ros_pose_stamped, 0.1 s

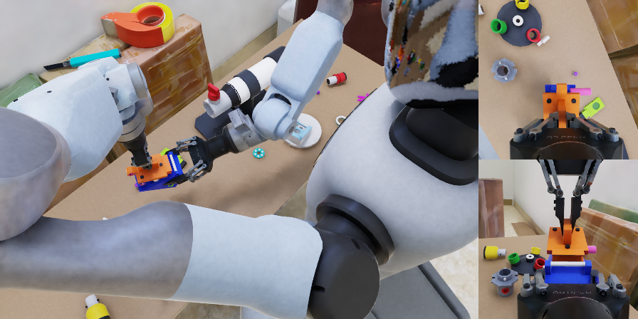R 427 163 608, 44 84 -31, 90 -42 11, 60. L 433 190 667, 8 -8 -99, 90 -42 11, 12. Camera -15 357 1415, 36 -37 -86, -72 -70 0
right_pose: {position: {x: 0.4269, y: 0.1632, z: 0.6080}, orientation: {x: -0.666, y: -0.462, z: -0.517, w: 0.274}}
right_gripper: {position: 0.0600}
left_pose: {position: {x: 0.4331, y: 0.1901, z: 0.6673}, orientation: {x: 0.843, y: 0.534, z: 0.010, w: 0.056}}
left_gripper: {position: 0.0119}

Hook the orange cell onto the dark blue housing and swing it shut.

right_pose: {position: {x: 0.4270, y: 0.1632, z: 0.6080}, orientation: {x: -0.666, y: -0.462, z: -0.517, w: 0.274}}
right_gripper: {position: 0.0191}
left_pose: {position: {x: 0.4313, y: 0.1877, z: 0.6663}, orientation: {x: 0.843, y: 0.535, z: 0.008, w: 0.058}}
left_gripper: {position: 0.0000}
